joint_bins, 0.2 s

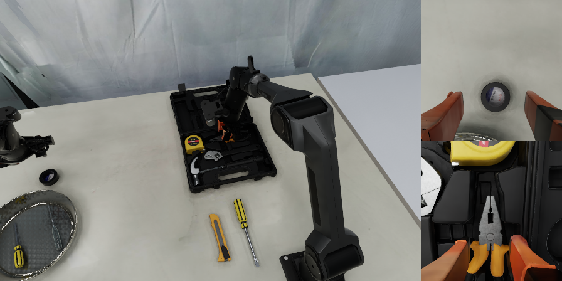R joints 7 132 -102 13 64 -89, 449 -189 42, -1 18 -98, 100 3 0, 37. L joints 9 104 -66 9 30 -13, 415 358 121, 42 9 -90, 19 -98 -1, 61. Camera -92 -15 717, 60 -15 -78, -21 -98 2

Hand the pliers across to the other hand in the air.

128 129 130 128 125 127 98 128 128 128 128 128 128 157
